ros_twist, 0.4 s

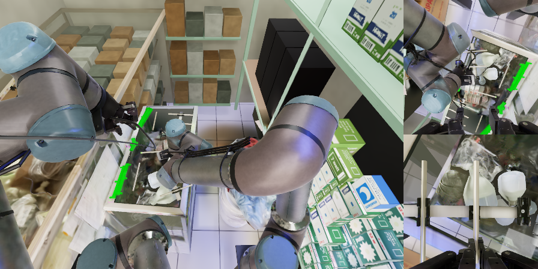R 404 56 45, 0 1 -100, 93 37 0, 6. L 279 172 483, 37 -13 -92, -24 94 -24, 36. Camera -110 -31 894, 66 -2 -75, -2 -100 1

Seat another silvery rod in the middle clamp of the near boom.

right_twist: {linear: {x: 0.000, y: 0.001, z: -0.001}, angular: {x: 0.00, y: 0.00, z: 0.01}}
right_gripper: {position: 0.000}
left_twist: {linear: {x: 0.000, y: 0.000, z: 0.000}, angular: {x: 0.00, y: 0.00, z: 0.00}}
left_gripper: {position: 0.036}
